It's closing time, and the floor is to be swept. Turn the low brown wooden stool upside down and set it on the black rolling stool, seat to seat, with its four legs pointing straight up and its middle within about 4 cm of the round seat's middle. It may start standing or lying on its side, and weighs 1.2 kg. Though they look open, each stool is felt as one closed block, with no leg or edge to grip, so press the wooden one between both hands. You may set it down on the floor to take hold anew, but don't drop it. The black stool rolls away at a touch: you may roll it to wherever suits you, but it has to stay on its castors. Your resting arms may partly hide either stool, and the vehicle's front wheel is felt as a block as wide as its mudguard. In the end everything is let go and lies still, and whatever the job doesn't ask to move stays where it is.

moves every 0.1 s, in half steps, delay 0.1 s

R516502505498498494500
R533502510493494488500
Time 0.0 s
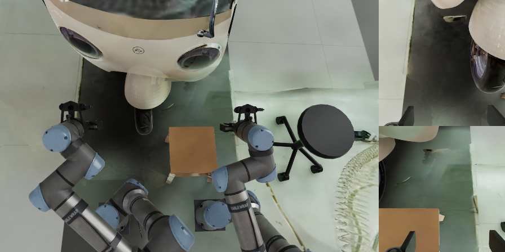C570 R572761346497589546600500506087 L418759342498588548600499505088

R565506520489488477500
R592506528482484469500
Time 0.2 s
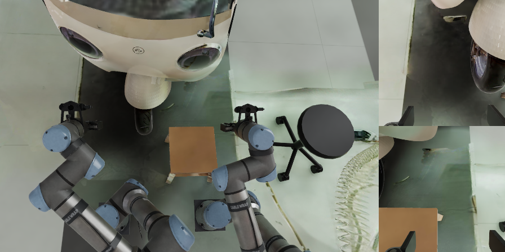C570 R574761347498589545600498507087 L418759342498588548600499505088

R631510538473474460500
R661514544465468454500
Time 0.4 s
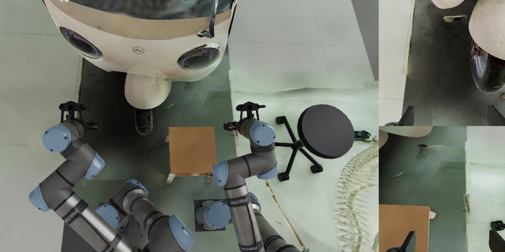C570 R579762348503591542599492510087 L418759342498588548600499505088

R683516547457460453500
R699518546451456455500
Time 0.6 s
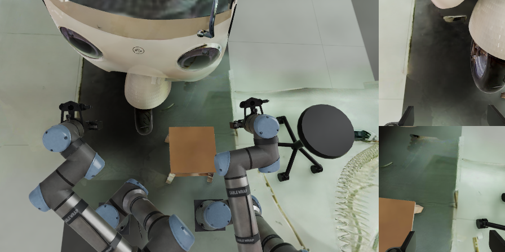C570 R588762351509593537597484517087 L418759342498588548600499505088

R707520543450450461500
R713520543448448467500
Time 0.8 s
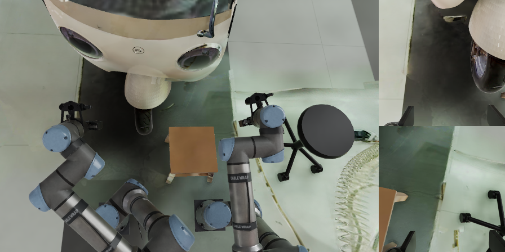C570 R599763354515595529593476527087 L418759342498588548600499505088

R717522541448444475500
R719522539451442481500
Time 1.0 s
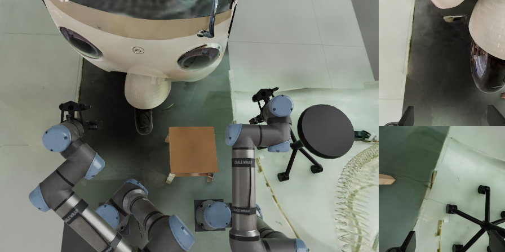C570 R612765357520596520588473540087 L418759342498588548600499505088

R721524537453440487500
R723526534455438491500
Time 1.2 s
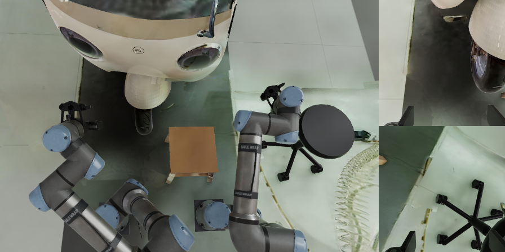C570 R625766359523597513581474553087 L418759342498588548600499505088

R724528532460436496500
R726530532462434498500
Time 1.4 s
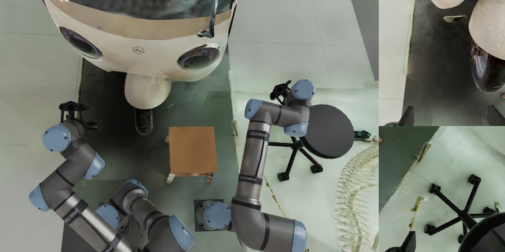C570 R638767362524597506573478565087 L418759342498588548600499505088

R726530530468432502500
R728532528472432504500
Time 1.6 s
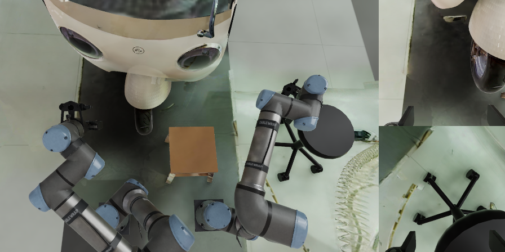C570 R651769364523597502563483576087 L418759342498588548600499505088

R728532526476430505500
R728534526480428505500
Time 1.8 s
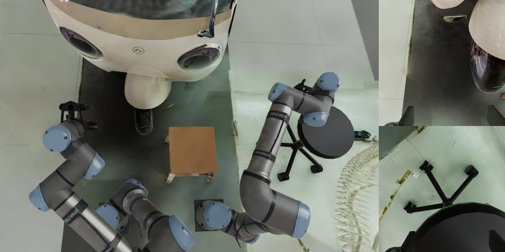C570 R665770366523597499552489585087 L418759342498588548600499505088

R728534524484426505500
R728536522486426503500
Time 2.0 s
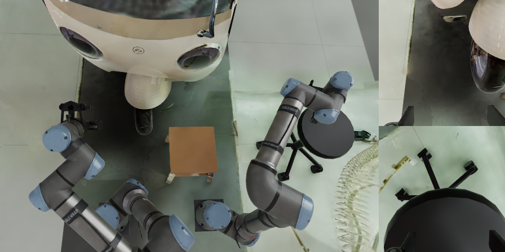C570 R678772368522598498539493592087 L418759342498588548600499505088

R728536520490424501500
R728536518494422498500
